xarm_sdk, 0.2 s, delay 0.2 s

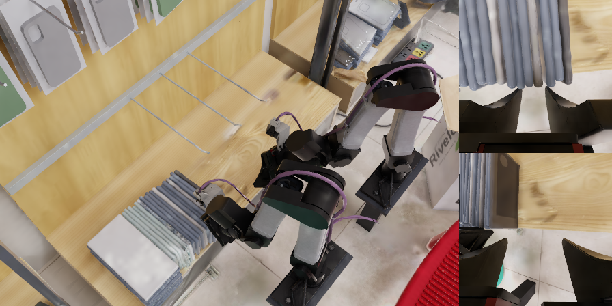R 263 41 123, 73 36 -58, 7 -89 -46, 87. L 266 225 80, 68 -8 -73, -6 -100 5, 37. Camera -104 596 1274, 36 -40 -84, -75 -67 0
right.set_servo_cartesian([263.5, 41.2, 123.0, -141.8, -42.3, -23.5])
right.set_gripper_position(846)
left.set_servo_cartesian([266.1, 225.1, 79.9, 176.4, -43.0, -1.3])
left.set_gripper_position(358)

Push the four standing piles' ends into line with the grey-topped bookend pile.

right.set_servo_cartesian([263.3, 41.1, 122.9, -141.9, -42.3, -23.5])
right.set_gripper_position(850)
left.set_servo_cartesian([267.6, 213.2, 76.2, 175.7, -41.6, 1.4])
left.set_gripper_position(353)
